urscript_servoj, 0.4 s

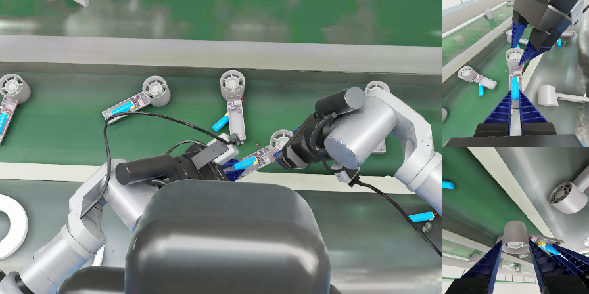R joints -45 -55 44 -104 -64 66 86, 411 -135 111, 20 27 -94, -80 60 0, 55. L joints -16 24 -33 -114 35 53 106, 363 -43 109, 43 -68 -60, -85 -53 -1, 16. Camera 7 -23 1143, 36 2 -93, 5 -100 0
servoj([-0.7830, -0.9558, 0.7680, -1.8140, -1.1126, 1.1461, 1.5094]) # right
rq_move(120) # right
servoj([-0.2715, 0.4212, -0.5699, -1.9850, 0.6043, 0.9335, 1.8460]) # left
rq_move(215) # left

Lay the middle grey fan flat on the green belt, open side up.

rq_move(222) # right
servoj([-0.2621, 0.4180, -0.5730, -1.9691, 0.6063, 0.9130, 1.8525]) # left
rq_move(184) # left
